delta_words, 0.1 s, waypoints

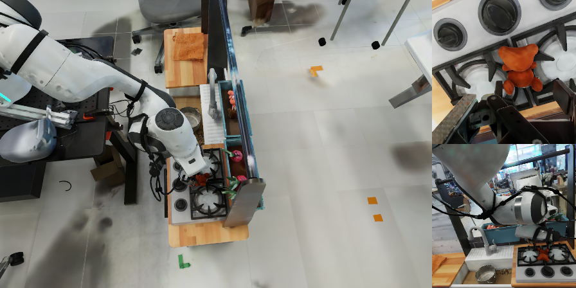R -61 889 322, 15 99 -7, 27 2 96, 62. Camera 1100, 1 90 45, 100 -1 0

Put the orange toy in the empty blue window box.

R right 6 down 46 near 4 ccw 2 close 1
